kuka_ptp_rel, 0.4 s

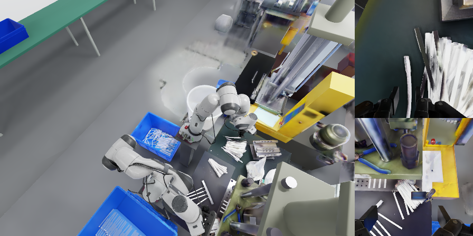R joints -3 -64 -7 -162 -3 126 -9, 348 -333 461, 48 0 -88, 2 -100 1, 88. L joints 13 14 16 -150 -12 163 13, 365 503 88, 0 0 -100, 44 -90 0, 28. Camera 191 -369 1555, -26 43 -87, 86 51 0

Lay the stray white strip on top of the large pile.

L: PTP_REL {A1 1.77, A2 3.00, A3 -2.17, A4 0.82, A5 -2.18, A6 2.24, A7 1.76}
